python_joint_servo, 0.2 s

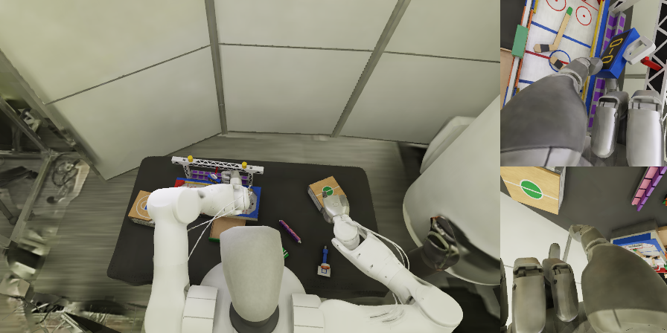R joints 98 -83 -19 123 -112 4 -31, 466 -282 215, 50 -5 -87, -86 8 -50, 25, tips -49 -73 197, -45 -104 196, -28 -73 99, -8 -77 94, 10 -85 84. L joints 125 -7 -61 93 -86 28 -37, 550 171 174, 37 79 -50, 91 -42 0, 12, tips -45 82 191, -45 102 189, -28 77 99, -7 79 94, 11 85 83. Camera -85 15 1320, 54 2 -84, 7 -100 2
right.servo_j([1.704, -1.449, -0.334, 2.147, -1.954, 0.062, -0.539])
right.gripper.move(0.025)
right.move_thumb(-0.049, -0.073, 0.197)
right.move_index(-0.045, -0.104, 0.196)
right.move_middle(-0.028, -0.073, 0.099)
right.move_ring(-0.008, -0.077, 0.094)
right.move_little(0.010, -0.085, 0.084)
left.servo_j([2.180, -0.126, -1.058, 1.619, -1.502, 0.490, -0.642])
left.gripper.move(0.012)
left.move_thumb(-0.045, 0.082, 0.191)
left.move_index(-0.045, 0.102, 0.189)
left.move_middle(-0.028, 0.077, 0.099)
left.move_ring(-0.007, 0.079, 0.094)
left.move_little(0.011, 0.085, 0.083)

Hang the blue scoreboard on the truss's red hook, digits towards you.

right.gripper.move(0.027)
right.move_thumb(-0.048, -0.074, 0.196)
left.servo_j([2.171, -0.120, -1.059, 1.597, -1.506, 0.490, -0.630])
left.gripper.move(0.000)
